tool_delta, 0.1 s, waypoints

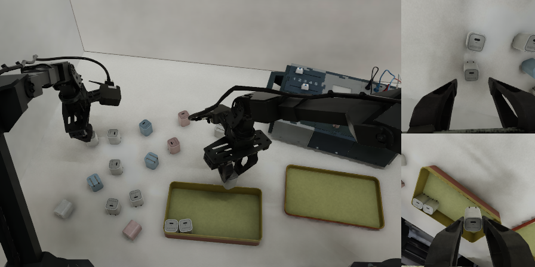R 69 725 383, -12 97 -19, 86 20 47, 29. L -300 759 533, 0 100 -3, 21 -2 -98, 53. Camera 820, 0 82 57, 100 0 0

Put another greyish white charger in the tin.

R477500501504495479486 L503494495503501500499
